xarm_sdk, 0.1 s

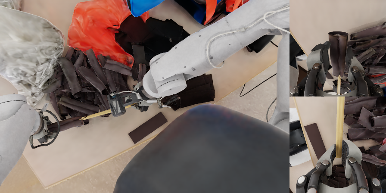R 353 -74 124, 16 41 -90, 93 -37 0, 11. L 468 199 124, 0 1 -100, 92 -40 0, 28. Camera 184 15 989, 18 -15 -97, -64 -77 0
right.set_servo_cartesian([353.1, -73.6, 124.0, 179.9, -25.8, 68.6])
right.set_gripper_position(76)
left.set_servo_cartesian([468.5, 199.2, 124.5, 179.9, -0.4, 66.7])
left.set_gripper_position(197)

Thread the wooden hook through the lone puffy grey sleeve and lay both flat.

right.set_servo_cartesian([365.2, -43.9, 122.7, 179.9, -25.7, 69.0])
right.set_gripper_position(0)
left.set_servo_cartesian([468.3, 199.3, 124.5, 179.9, -0.5, 66.7])
left.set_gripper_position(0)
